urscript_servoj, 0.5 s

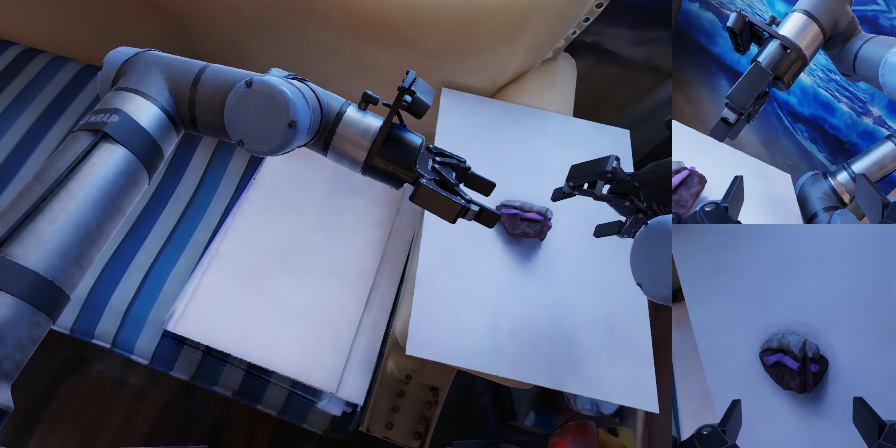R joints -92 -68 -114 -75 112 30, 383 -354 329, 21 36 -91, -45 -79 -42, 87. L joints -106 -101 -90 -127 13 103, 359 -209 407, -43 -89 -15, -78 28 57, 88. Camera 122 -2 875, 42 -2 -91, -2 -100 1
servoj([-1.6134, -1.1940, -1.9919, -1.3139, 1.9530, 0.5164]) # right
rq_move(2) # right
servoj([-1.8545, -1.7583, -1.5680, -2.2213, 0.2223, 1.7984]) # left
rq_move(0) # left

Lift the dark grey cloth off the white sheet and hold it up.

rq_move(0) # right
servoj([-1.7775, -1.5423, -1.9978, -2.7413, -0.4375, 1.8152]) # left
